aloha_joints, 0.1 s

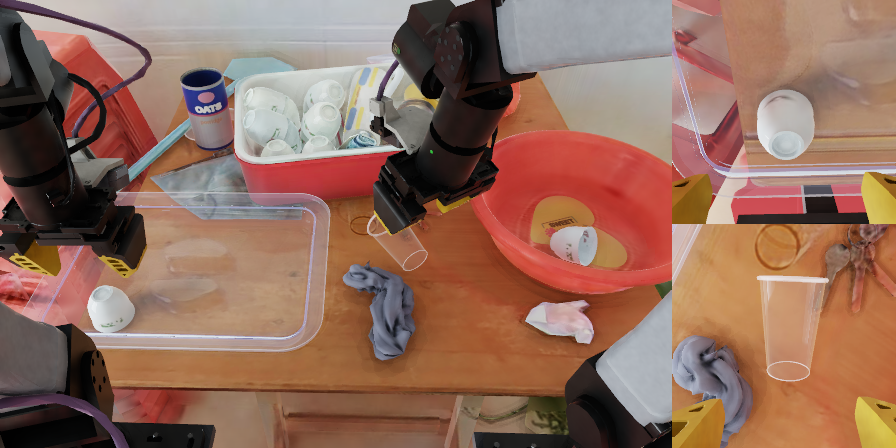R joints 28 84 55 -46 -3 -5, 260 -84 96, 21 17 -96, 55 -83 -3, 61. L joints 15 72 47 -65 0 15, 178 276 89, 0 -1 -100, -1 -100 1, 72. Camera -181 -14 499, 72 4 -69, 4 -100 -2
[0.256, 1.256, 0.818, -1.137, 0.004, 0.263, 0.77, 0.482, 1.459, 0.966, -0.808, -0.059, -0.096, 0.66]

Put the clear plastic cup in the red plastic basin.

[0.256, 1.256, 0.818, -1.137, 0.004, 0.263, 0.77, 0.505, 1.477, 0.962, -0.755, -0.019, -0.047, 0.67]
